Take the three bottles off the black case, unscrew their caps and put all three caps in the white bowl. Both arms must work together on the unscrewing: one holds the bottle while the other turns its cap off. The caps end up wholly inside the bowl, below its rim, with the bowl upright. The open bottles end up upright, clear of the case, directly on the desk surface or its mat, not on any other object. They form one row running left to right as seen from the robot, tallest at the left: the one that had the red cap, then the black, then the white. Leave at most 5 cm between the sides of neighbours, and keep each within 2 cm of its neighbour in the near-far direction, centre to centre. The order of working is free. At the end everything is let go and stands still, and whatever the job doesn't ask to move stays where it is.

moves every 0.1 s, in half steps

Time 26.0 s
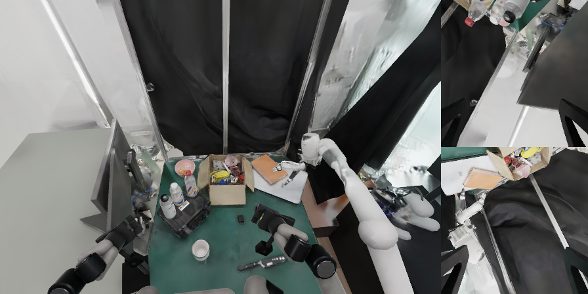C546 R534680338491561578411460521089e580710252 L409682326493562578419542459089e381711232

Le500500500
L498502502e500502502
L495500506500500496500e497502506
L495496510501502494500e495502512
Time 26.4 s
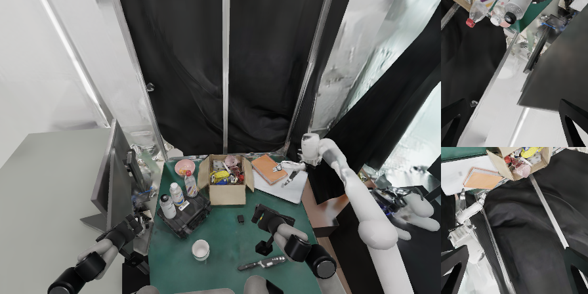C546 R534680338491561578411460521089e580710252 L409682327495563578419542460089e381711233

L493492511501502492500e494502516
L491488515501502490500e492502519
L486486517501500488500e492504521
L486484521503500488500e492504525
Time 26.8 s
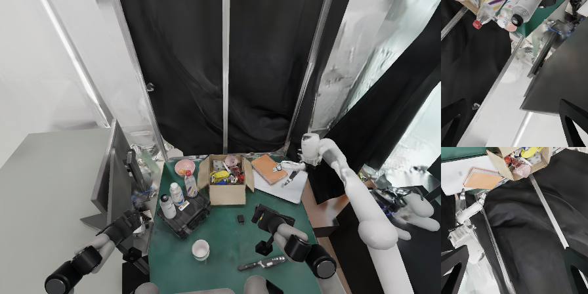C546 R534680338491561578411460521089e580710252 L409681330500564577420547462089e380711237

L486482523503502486500e491504529
L488480525502504484500e491502533
L489478527502504484500e488500537
L493476529501504486500e488498539
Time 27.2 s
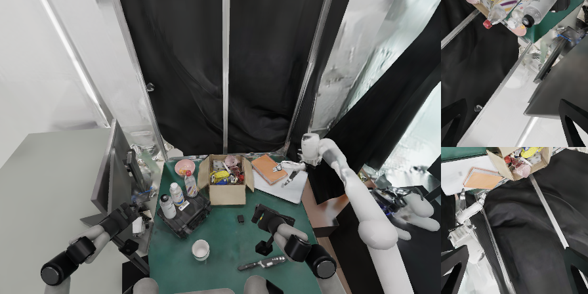C546 R534680338491561578411460521089e580710252 L408679335510563577424554465089e378712243

L495476532502506484500e490498541
L499474532500508484500e490496545
L505474533500510484500e489492547
L511470533500510484500e491488549
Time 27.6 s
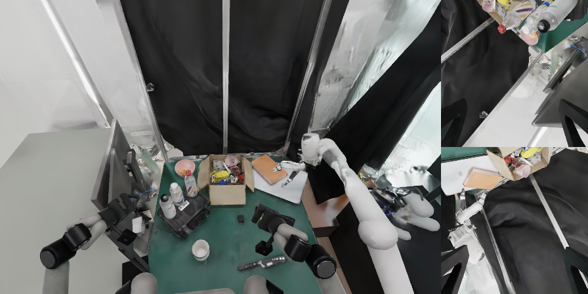C546 R534680338491561578411460521089e580710252 L409675342524563574428562470089e375710253

L517470536500512484500e491486551
L525470537497514486500e493482554
L531470533497516488500e493478556
L539470532495518489500e495474556
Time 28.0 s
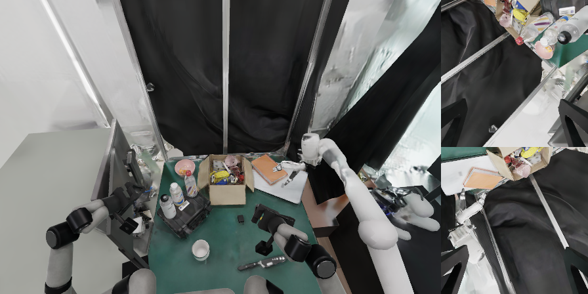C546 R534680338491561578411460521089e580710252 L416671349538563568431568476089e374706263

L545470530495518491500e497470556
L552470527492518495500e499464554
L558472522492520497500e501462552
L563476518492520499500e505458551
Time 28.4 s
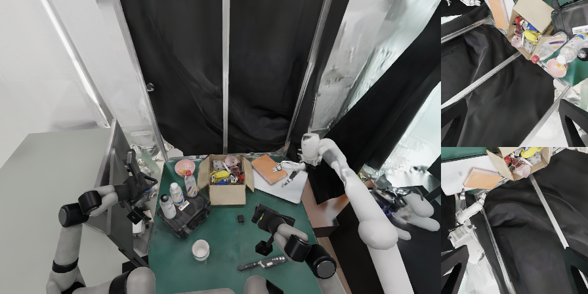C546 R534680338491561578411460521089e580710252 L427667354550566556430569481089e374699274

L569478513492520501500e507456549
L574482507490520503500e510452547
L576486501489520507500e512450543
L577492497489520511500e514446540
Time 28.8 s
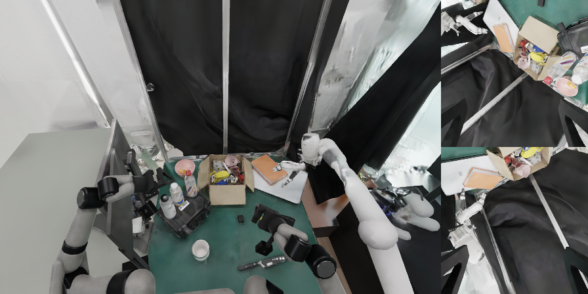C546 R534680338491561578411460521089e580710252 L443667355555572541425565486089e375689282

L575498491489520513500e517444536
L574502487491518515500e517444532
L570508483490516517500e520444526
L566516478488516519500e522444522
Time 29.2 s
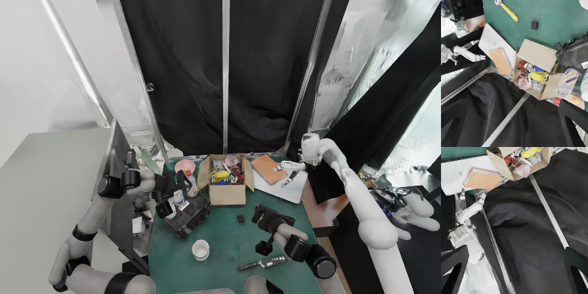C546 R534680338491561578411460521089e580710252 L458670351552581526417555492089e379678288

L561522476488514521500e522444518
L555526473490512523500e523446514
L547530470492512523500e523446510
L539534472492510525500e524448506
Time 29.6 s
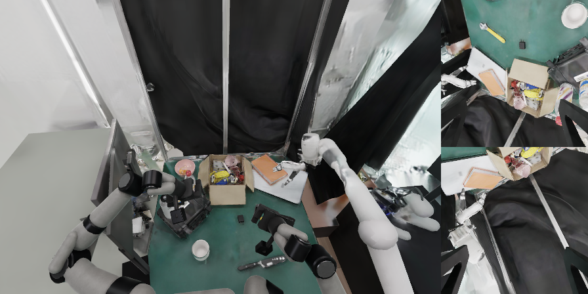C546 R534680338491561578411460521089e580710252 L468677345540591514409541496089e383668290

L533536473492508525500e524450504
L525536472494506525500e524452502
L517538473494506525500e522456498
L510538475494504524500e522460496
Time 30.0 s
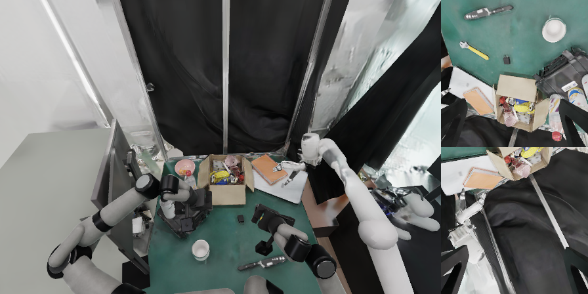C546 R534680338491561578411460521089e580710252 L472685340526596507404526498089e387660291

L504536478496502524500e520464496
L500534480496502522500e519466494
L496532482496502520500e519470494
L493528485498500518500e517474494
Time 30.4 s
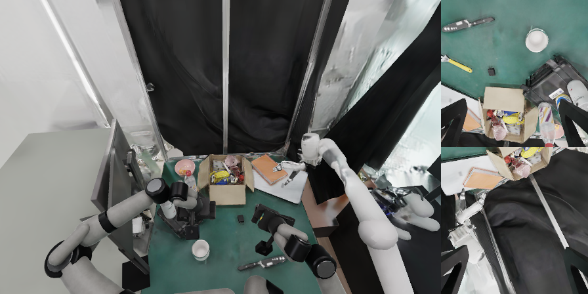C546 R534680338491561578411460521089e580710252 L472693335512599502401512499089e390653289

L493524487498500516500e515476495
L493522491499500514500e514480497
L494516495499500512500e512486497
L494512497499500510500e508490499
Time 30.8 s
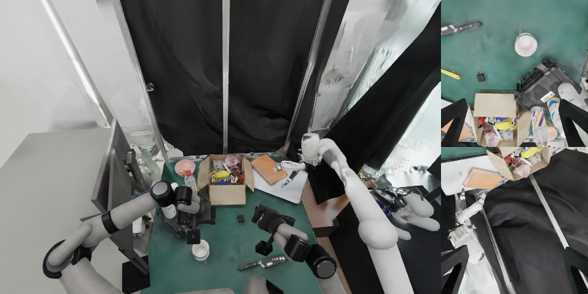C546 R534680338491561578411460521089e580710252 L471697332502600500400502499089e393649288

L496508498499500506500e506494501
L498504500e502498500
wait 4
R502500502e500500500
R506498505499502506500e500504500
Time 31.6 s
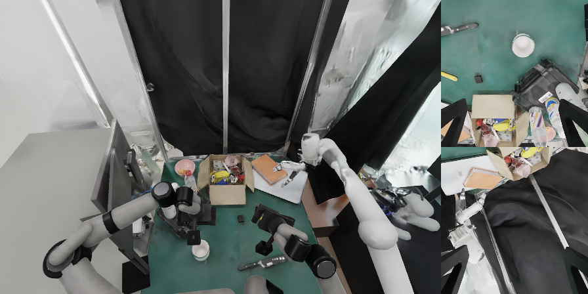C546 R534680338491561578411460521089e580710252 L470698332500600500400500500089e393649288

R511498511499502514500e498508500
R516496518500504522500e496514500
R526488525501506530500e494518499
R534486527503508536500e494522499
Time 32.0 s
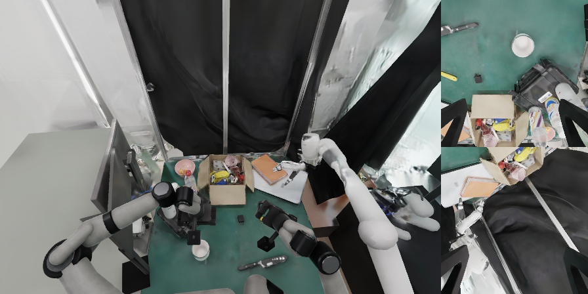C546 R537681342483561577419447524089e579713252 L470698332500600500400500499089e393649288

R541488534502510542500e492526499
R547490539501510548500e490530501
R554494543503512553500e488534503
R562496546505514557500e485538505
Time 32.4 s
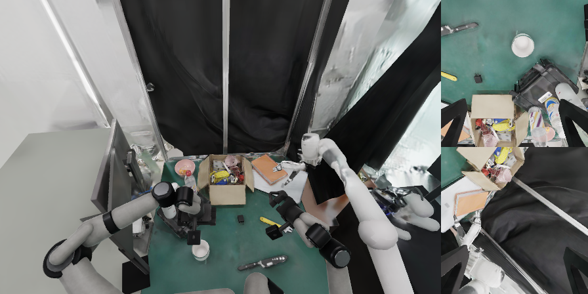C546 R544681348470555578438426528089e578718252 L470698332500600500400500499089e393649288

R567504551504514561500e483540506
R575512555504516565500e481542510
R577522560502518566500e479544512
R576534564502520566500e474546516
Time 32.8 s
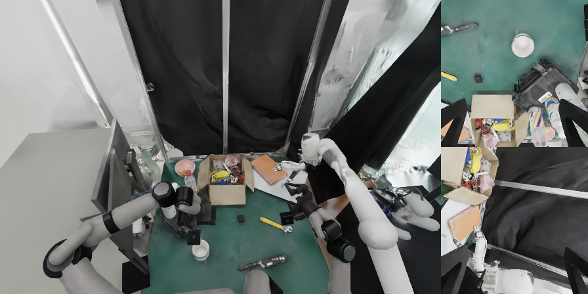C546 R557685360457539582479408532089e574726253 L470698332500600500400500499089e393649288

R574548565502520566500e472548519
R568564569499520568500e468550521
R559578574497522568500e463548527
R543590576496520566500e459548530
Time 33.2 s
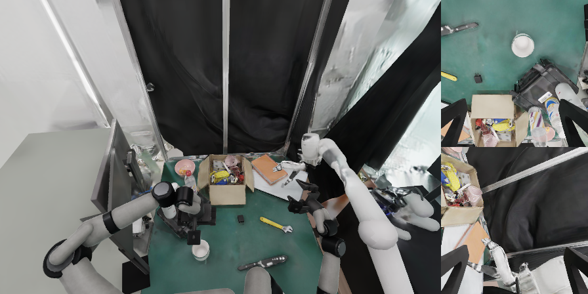C546 R570702376454517587533412534089e567737259 L470698332500600500400500499089e393649288

R523602577494520564500e457546532
R502612581492518564500e453544534
R476618580488516559500e450540537
R452618580485514555500e448536541
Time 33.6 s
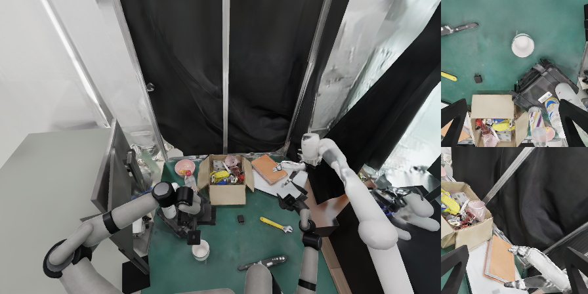C546 R566726392459506591570438536089e558745265 L470698332500600500400500499089e393649288

R426612577483512551500e446532543
R400606575481508546500e443528545
R379598569482504540500e441524545
R360584561482502536500e441518545
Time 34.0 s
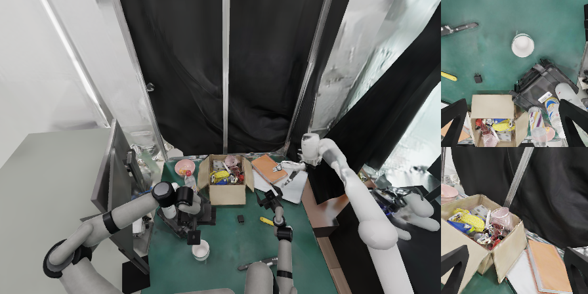C546 R543749406460507592586468540089e547750273 L470698332500600500400500499089e393649288

R346570552481500530500e444514543
R337554541481496526500e444510541
R334540530482494520500e446506539
R333526520484492517500e448502537
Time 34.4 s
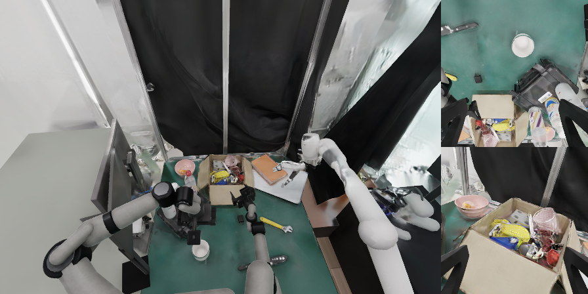C546 R509760413455512588588489547089e536752281 L470698332500600500400500499089e393649288

R336514510487492513500e450498535
R347506503489492509500e453496532
R360498497491490505500e457494528
R374494492492492503500e463494525
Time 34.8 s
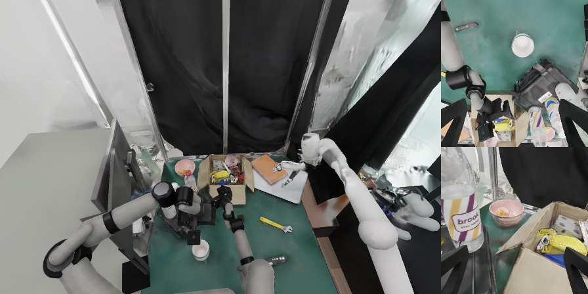C546 R477761412447515584584498554089e527752287 L470698332500600500400500499089e393649288

R391490489494492501500e468492523
R409488487496492500500e472494517
R433490490e479494514
R452494493498498498500e485496511
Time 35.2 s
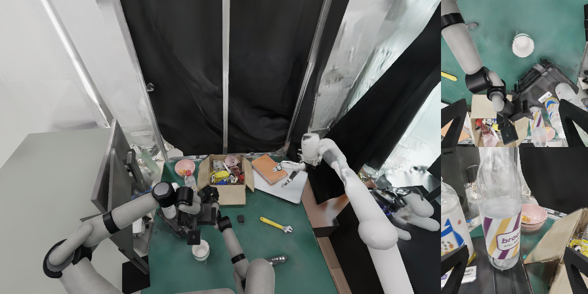C546 R460759409443516580581500558089e522751290 L470698332500600500400500499089e393649288

R470500495e489496507
R490502501e496498504
R498504502
R502504502
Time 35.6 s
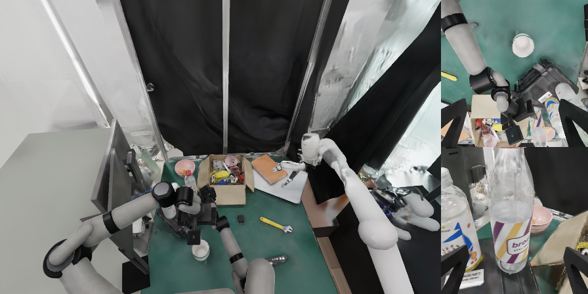C546 R457759408442517580581500559089e521751290 L470698332500600500400500499089e393649288

R502504502
R502504502
hold
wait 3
L488510521
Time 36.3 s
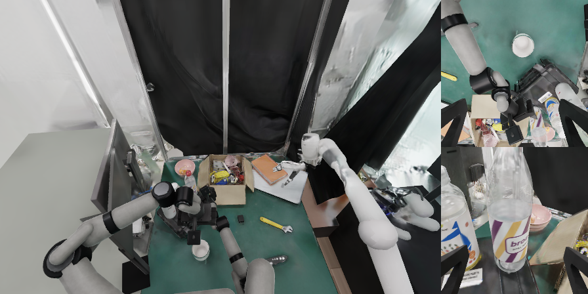C546 R457759409443517580581500558089e521751290 L470698333500600500400500499089e393649288

L476520540500498500500
L467528553500498500489e506500505
L465532553498500498489e510496505
L471526551500500498494
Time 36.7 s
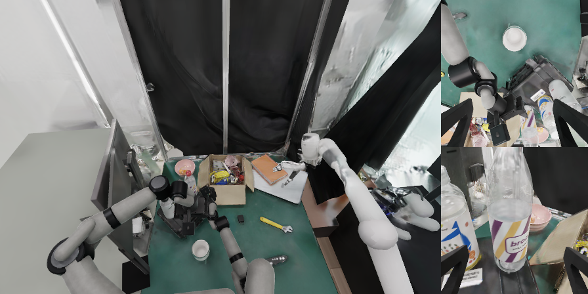C546 R457759409443517580581500558089e521750291 L462704343498600499400498496077e394650290

R487504509500498500494 L475518552502500498493
R478508520500494500494 L473526552500502498493
R471506525500492502500 L471530551e517502516
R467496531502492502500 L471530551500500498493e521496516
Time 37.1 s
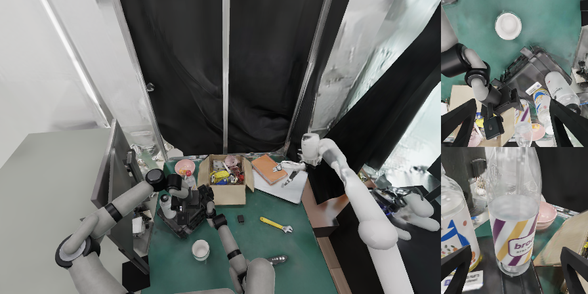C546 R453763412441520578580500560083e518748295 L455710354498600499400498495069e396653294

R464498537504494502500 L471524551502500498493
R466498537504494502500 L479516550
R467498535502496502494 L477526552500500496493
R468494537502496502494 L473536552498500498492e525514531
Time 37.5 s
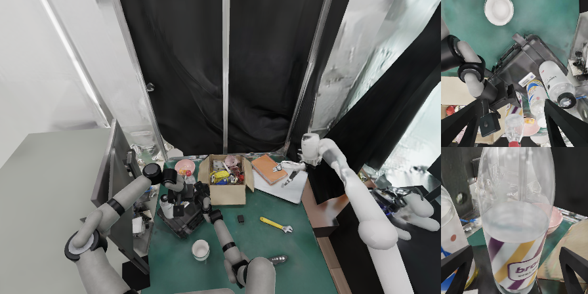C546 R447765419439520577579500562079e512743302 L448714365498600501400498494058e399655298

R468492535 L473532550e531508529
R475490528 L473528550498500498493
R480490518 L479522554500502496493
R485492513 L479528552
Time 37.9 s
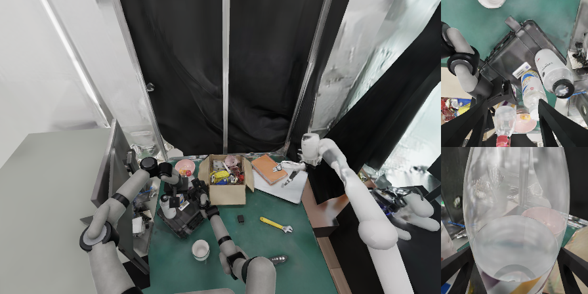C546 R443765424439519577578500562077e508738308 L442718376499600502400499492049e404658304

R493494507504498502469 L486526523e520514520
R496494502504498502469 L504512504e513498507
R498494500502498502482 L510498499
R500496500502498502488 L510492501
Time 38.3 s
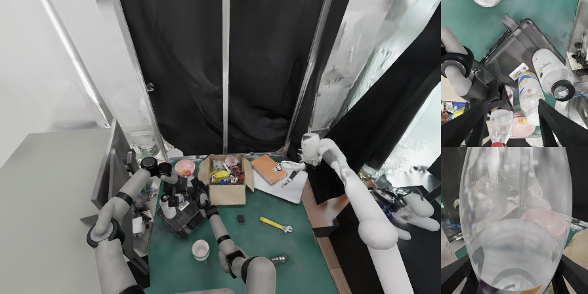C546 R443765425439519577578500562060e507738309 L440722378498600500400498493049e406660307

R500496500502498502488 L504496500
R500496500502498502488 L504496500
R498486500
R498474500
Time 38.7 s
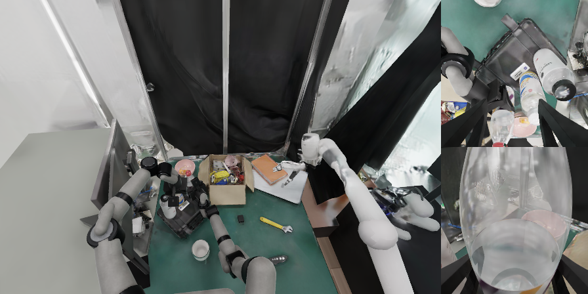C546 R443764425439518577578500563060e507738309 L440722377499600500400499493049e406660307

R514468479
R526468458
R522496438498498500490 Le510486497
R511524427494498497490 Le512484497
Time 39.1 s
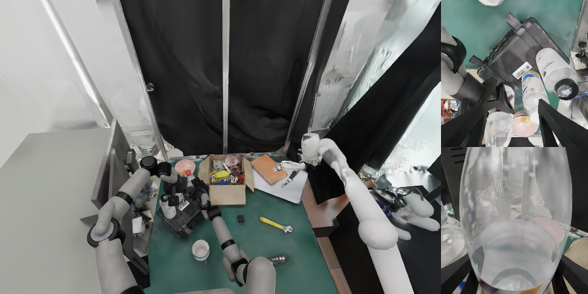C546 R445755419437515576577498564060e512743303 L441721378501600500400501493049e407659307

R499522432494496497490
R496508435498496500490 L500504498
R497504431500496500490 L498504498
R492500435
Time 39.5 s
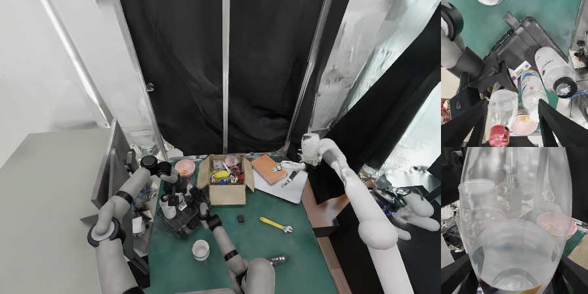C546 R442757404434516573574498567060e518749293 L441721378500600501400500494049e408658307

R493514431496496500490 L500504498
R496510433
R494504437498496500490
R498506460
